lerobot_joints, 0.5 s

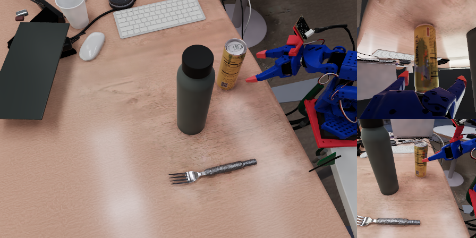R joints 29 -61 81 9 94, 185 -97 117, 77 -41 -48, 48 88 2, 71. Camera 350 320 605, 3 -45 -89, -100 -7 0
{"j1.pos": 28.9, "j2.pos": -61.3, "j3.pos": 81.4, "j4.pos": 8.6, "j5.pos": 93.9, "grip.pos": 62}

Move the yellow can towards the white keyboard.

{"j1.pos": 27.7, "j2.pos": -24.2, "j3.pos": 59.1, "j4.pos": -6.0, "j5.pos": 94.2, "grip.pos": 61}
